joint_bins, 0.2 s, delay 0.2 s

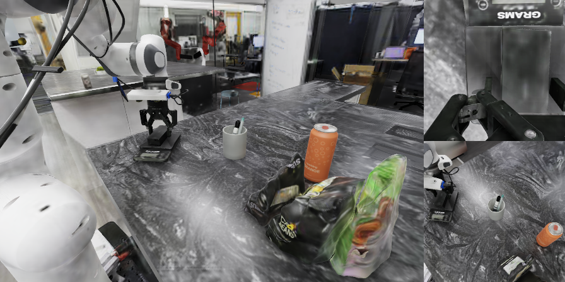R joints 9 2 23 -122 -1 114 0, 424 263 43, -15 -9 -98, -51 86 0, 70. Camera 11 -383 385, 66 60 -45, 66 -75 -4

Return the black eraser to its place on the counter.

128 128 128 128 128 128 128 88
